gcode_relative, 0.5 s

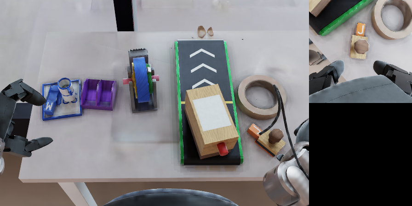R 271 -259 54, 30 14 -95, 79 -60 16, 51, tips -14 45 129, -15 105 126, -47 34 57. L 259 209 167, 33 -72 -61, 94 27 20, 59, tips 30 42 121, 32 110 127, 51 33 44. Camera -14 10 694, 51 1 -86, 3 -100 0

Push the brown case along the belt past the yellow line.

T1 G91 G1 X-22.4 Y13.5 Z29.1 A-20.6 B-5.5 C26.4 S56.0
T2 G91 G1 X0.0 Y0.0 Z0.0 A0.0 B0.0 C0.0 S64.1
